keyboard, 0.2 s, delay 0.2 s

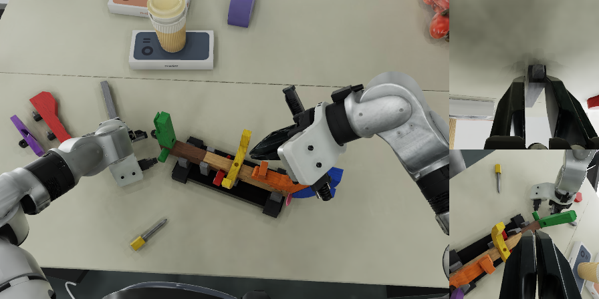R 44 455 201, -78 62 -7, -50 -56 66, 0. L -213 671 339, -21 81 55, -93 -1 -36, 14. Camera 683, 0 91 41, 100 0 0

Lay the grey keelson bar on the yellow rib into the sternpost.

R> a7 f5 z30 L> d1 r11 s1 e1 x14
